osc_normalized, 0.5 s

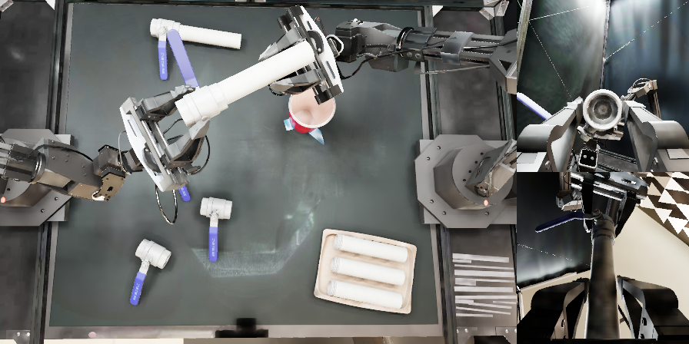R 109 -29 339, -49 72 49, -87 -46 -18, 32. L 53 75 342, 44 -75 49, -88 -46 9, 42. Camera -116 6 863, 15 -3 -99, 0 -100 4

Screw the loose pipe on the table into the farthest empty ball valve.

[0.155, -0.003, 0.054, -0.296, 0.452, 0.175, 1.00, 0.091, -0.044, 0.034, 0.259, -0.427, 0.182, 1.00]
